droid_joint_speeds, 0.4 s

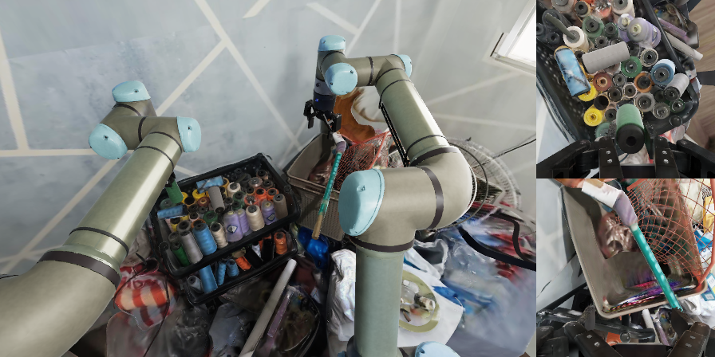R joints 88 -58 48 -81 -90 -127, 718 -198 319, 0 0 -100, -82 -58 0, 88. L joints 79 -84 86 -94 -90 -95, 560 331 302, 2 0 -100, -100 9 -1, 36. Camera -50 47 905, 69 -4 -72, -10 -99 -3

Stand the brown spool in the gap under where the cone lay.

[0.00, 0.00, 0.00, 0.00, 0.00, 0.00, 0.00, -0.03, 0.09, -0.11, 0.02, 0.00, -0.03, 1.00]
